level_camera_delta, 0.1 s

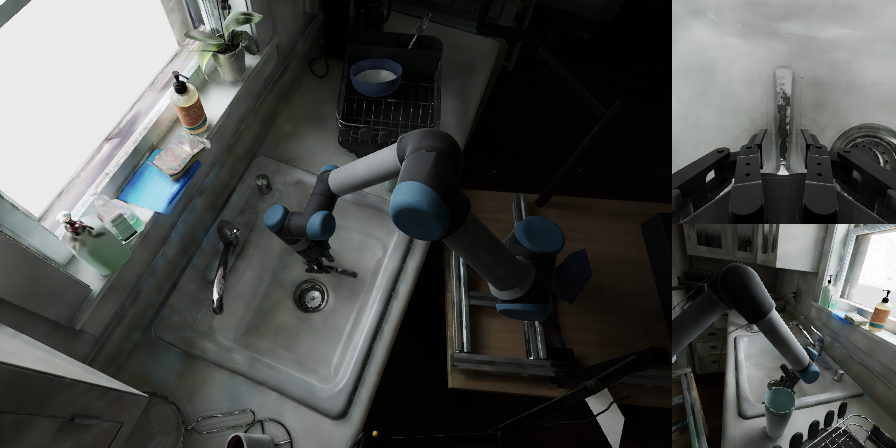R -26 1292 510, 48 86 -14, -27 -1 -96, 32. Camera 1142, 0 89 45, 100 0 0

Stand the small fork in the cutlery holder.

R500505500500500500501
